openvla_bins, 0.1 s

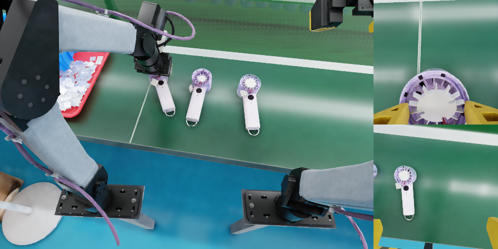R 292 -182 378, 4 5 100, 100 3 -4, 93. L -95 -181 664, 3 -3 100, 99 14 -3, 45. Camera 549, -2 -51 -86

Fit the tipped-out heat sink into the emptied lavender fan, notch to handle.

128 128 128 128 128 128 255 128 128 128 128 128 128 104
